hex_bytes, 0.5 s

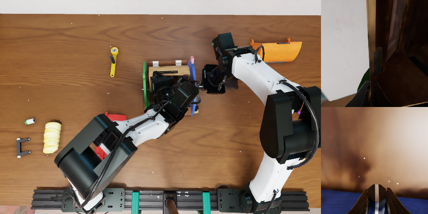R 164 744 334, -25 96 9, 4 11 -99, 16. L -16 671 346, -32 33 89, 2 94 -34, 3. Camera 786, 0 95 32, 100 0 0

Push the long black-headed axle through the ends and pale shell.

76D7FA82A800800800FFF8198087FB8037E880BFFF
